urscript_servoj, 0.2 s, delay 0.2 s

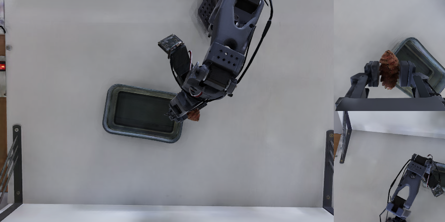R joints 23 -18 6 86 59, 189 -79 101, 26 -14 -96, 53 -81 26, 33. Camera 156 -128 729, 7 1 -100, -2 100 1
servoj([0.3968, -0.3225, 0.1016, 1.5087, 1.0371])
rq_move(169)

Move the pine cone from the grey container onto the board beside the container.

servoj([0.2910, -0.4934, 0.2874, 1.5222, 1.2424])
rq_move(206)
